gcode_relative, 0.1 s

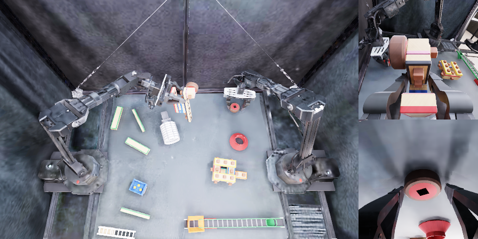R 329 -258 17, -26 4 -97, -15 -99 0, 58. L 261 10 248, -26 -91 -33, -95 19 24, 31. Camera -188 18 1056, 40 2 -92, 0 -100 -2

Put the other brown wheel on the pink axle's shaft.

T1 G91 G1 X1.7 Y0.7 Z1.1 A0.1 B-0.3 C-0.1 S59.4
T2 G91 G1 X0.0 Y0.0 Z0.0 A0.0 B0.0 C0.0 S0.0
